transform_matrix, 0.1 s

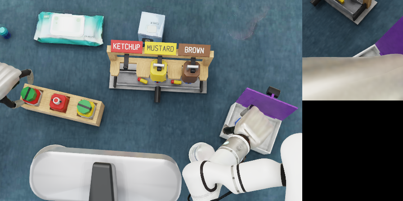R 350 -206 92, 36 40 -84, 65 -76 -8, 50, tips -20 90 127, -34 136 146, -32 81 87, -42 81 67, -56 83 55. L 392 372 143, -12 -38 -92, 95 -32 0, 47, tips -3 90 126, 12 135 147, 18 80 84, 35 78 77, 50 82 63. Camera 205 21 1124, 18 1 -98, 5 -100 0
right matrix: 0.673 0.646 0.360 0.350 0.516 -0.759 0.398 -0.206 0.530 -0.082 -0.844 0.092; gripper: 0.050; thumb: -0.020 0.090 0.127; index: -0.034 0.136 0.146; middle: -0.032 0.081 0.087; ring: -0.042 0.081 0.067; little: -0.056 0.083 0.055
left matrix: 0.293 0.948 -0.124 0.392 0.869 -0.319 -0.379 0.372 -0.399 0.003 -0.917 0.143; gripper: 0.047; thumb: -0.003 0.090 0.126; index: 0.012 0.135 0.147; middle: 0.018 0.080 0.084; ring: 0.035 0.078 0.077; little: 0.050 0.082 0.063

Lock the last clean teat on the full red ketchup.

right matrix: 0.717 0.577 0.390 0.347 0.479 -0.815 0.326 -0.225 0.506 -0.047 -0.861 0.089; gripper: 0.047; thumb: -0.020 0.089 0.128
left matrix: 0.292 0.948 -0.124 0.392 0.869 -0.317 -0.380 0.372 -0.399 0.003 -0.917 0.143; gripper: 0.054; thumb: -0.003 0.090 0.125; index: 0.012 0.134 0.147
